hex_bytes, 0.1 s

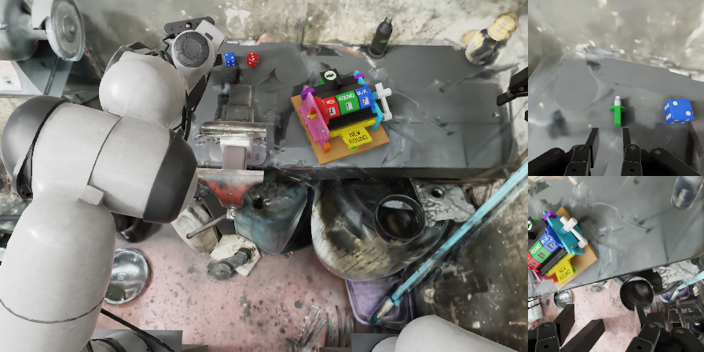R 495 614 408, -30 94 15, 90 33 -29, 66. L -183 855 705, -13 82 56, 98 0 22, 28. Camera 922, 1 92 39, 100 -1 0

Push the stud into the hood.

8008008008008008003F57FC8018038017F77FFAF4
